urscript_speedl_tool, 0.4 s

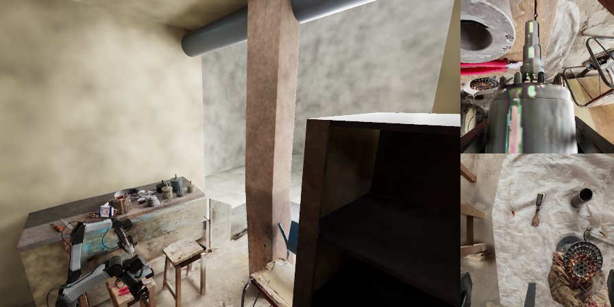R -466 965 959, 33 89 31, 67 1 -75, 98. L -780 1085 1464, 56 76 -32, 68 -22 70, 54. Camera 1274, 0 22 98, 100 0 0

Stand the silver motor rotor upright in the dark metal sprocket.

speedl(in_tool([0.000, 0.000, 0.000, 0.00, 0.00, 0.00]), a=5) # right
rq_move(0) # right
speedl(in_tool([-0.018, -0.038, 0.009, 0.23, -0.26, -0.25]), a=5) # left
rq_move(222) # left
